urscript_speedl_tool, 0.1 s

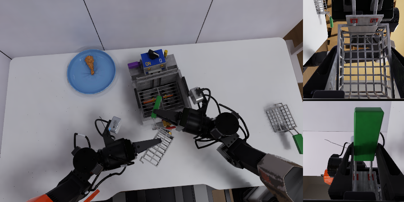R 15 600 132, -95 1 30, 1 100 1, 28. L 14 601 50, 95 1 31, 1 -100 -1, 62. Camera 837, 0 96 27, 100 0 0

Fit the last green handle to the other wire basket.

speedl(in_tool([0.005, -0.006, -0.013, -0.03, 0.35, 0.02]), a=5) # right
rq_move(255) # right
speedl(in_tool([-0.003, 0.004, 0.012, 0.02, 0.33, 0.03]), a=5) # left
rq_move(198) # left
